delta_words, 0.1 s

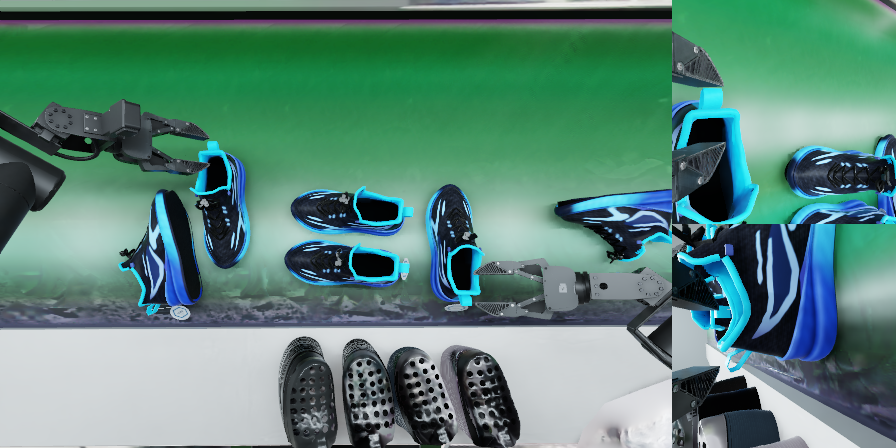R 278 716 -38, -87 49 -2, 0 -5 -100, 53. L -266 721 240, 69 72 8, 5 6 -100, 53. Camera 850, 0 99 13, 100 0 0

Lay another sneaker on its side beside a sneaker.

R left 8 down 13 near 2 tipaway 0 open 1 L right 7 down 14 away 1 tipaway 0 open 1
